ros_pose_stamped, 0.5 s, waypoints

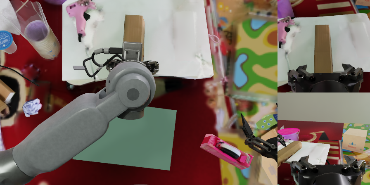R 419 -339 395, 93 26 -27, 27 -96 0, 97. L 580 -17 311, 50 -2 -87, -5 -100 0, 97. Camera 298 -9 1055, 25 -3 -97, -1 -100 3
right_pose: {position: {x: 0.4194, y: -0.3392, z: 0.3949}, orientation: {x: -0.788, y: -0.108, z: -0.600, w: 0.080}}
right_gripper: {position: 0.0966}
left_pose: {position: {x: 0.5804, y: -0.0173, z: 0.3111}, orientation: {x: 0.966, y: -0.023, z: 0.259, w: 0.005}}
left_gripper: {position: 0.0966}

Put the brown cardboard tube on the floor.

left_pose: {position: {x: 0.6178, y: -0.0141, z: 0.2463}, orientation: {x: 0.966, y: -0.022, z: 0.259, w: 0.004}}
